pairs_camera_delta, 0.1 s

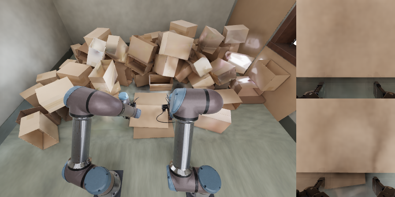R 215 169 1208, 3 59 80, 6 -80 59, 87. L -193 162 1233, 3 60 80, -6 80 -60, 88. Camera 1046, -3 -66 -75

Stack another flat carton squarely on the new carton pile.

R: position x=+0 y=+8 z=+4 rotation rx=-0.1 ry=-0.1 rz=+0.1 grip=-1 | L: position x=+0 y=+4 z=+6 rotation rx=-0.1 ry=+0.0 rz=+0.1
